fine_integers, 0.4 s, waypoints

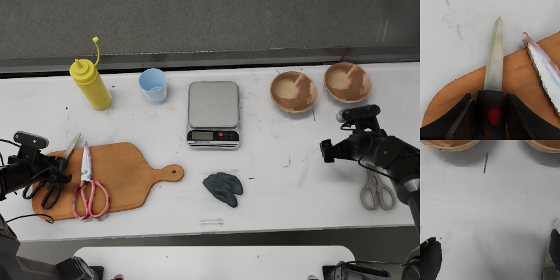R 310 -320 99, 48 6 -88, 20 -98 4, 98. L 289 398 36, 52 -19 -84, -32 -95 1, 27. Camera -3 -4 863, 39 1 -92, -1 -100 -1
31004,-32041,9922,-30212,-3175,-7743,9846,28853,39801,3594,28757,-4744,8551,2734

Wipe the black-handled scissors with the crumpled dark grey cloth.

30705,-24949,9941,-29305,-5299,-8756,9879,30261,35372,8943,27785,-6624,9088,0
